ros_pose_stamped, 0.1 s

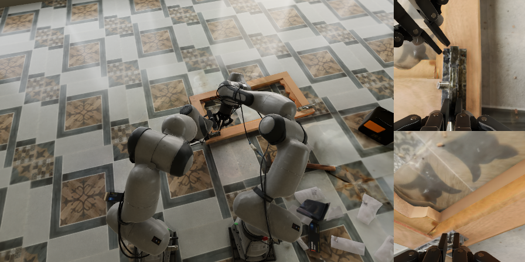R 573 -160 56, -50 29 -81, -51 -86 1, 12. L 533 -82 50, 8 -33 -94, -98 -22 -1, 12. Camera -108 11 1244, 49 -2 -87, -8 -100 -2
right_pose: {position: {x: 0.5729, y: -0.1602, z: 0.0556}, orientation: {x: -0.918, y: 0.253, z: 0.295, w: 0.077}}
right_gripper: {position: 0.0118}
left_pose: {position: {x: 0.5329, y: -0.0820, z: 0.0504}, orientation: {x: 0.769, y: -0.615, z: 0.138, w: 0.107}}
left_gripper: {position: 0.0120}

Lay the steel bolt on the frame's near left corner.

right_pose: {position: {x: 0.5695, y: -0.1563, z: 0.0672}, orientation: {x: -0.900, y: 0.342, z: 0.254, w: 0.097}}
right_gripper: {position: 0.0125}
left_pose: {position: {x: 0.5311, y: -0.0810, z: 0.0495}, orientation: {x: 0.769, y: -0.615, z: 0.136, w: 0.108}}
left_gripper: {position: 0.0000}
